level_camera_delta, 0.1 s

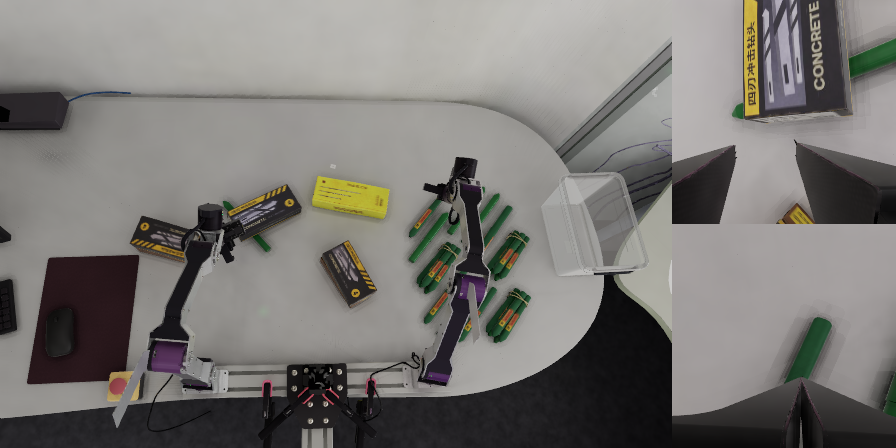R 396 1224 536, 8 91 40, 97 3 -26, 0. L -255 1189 414, -1 82 58, 38 54 -75, 38. Camera 1301, 5 94 33, 100 -5 0

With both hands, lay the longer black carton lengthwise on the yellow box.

R460496500505483499500 L500500500500500500499
